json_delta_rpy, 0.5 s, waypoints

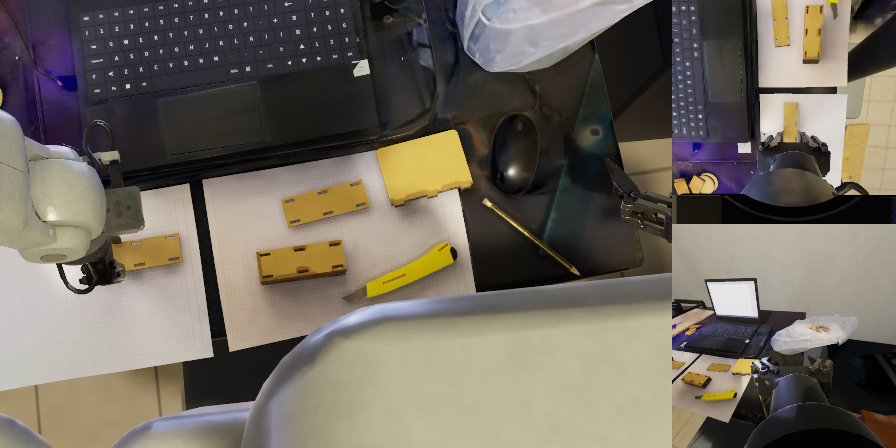R 294 -328 191, 78 24 -59, 27 -96 -3, 89. L 268 257 18, -1 0 -100, -100 -7 1, 35. Camera 103 13 1071, 16 -2 -99, -11 -99 0

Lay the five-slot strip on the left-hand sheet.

{"left": {"position": {"x": 2.0, "y": -0.2, "z": -2.0}, "rotation": {"roll": 0.1, "pitch": -0.2, "yaw": 0.2}, "grip": 0.57}}
